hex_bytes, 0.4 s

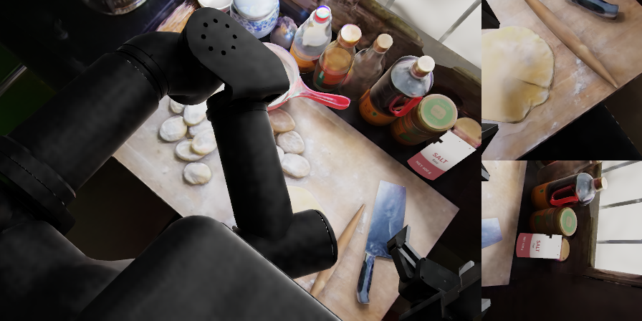R 331 633 -9, 42 57 71, 86 -1 -50, 107. L 81 765 -28, 24 97 2, -94 23 -26, 93. Camera 898, 0 98 20, 100 0 0

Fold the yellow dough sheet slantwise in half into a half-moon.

8008008008008008000007855EC9FB70D7ED858599
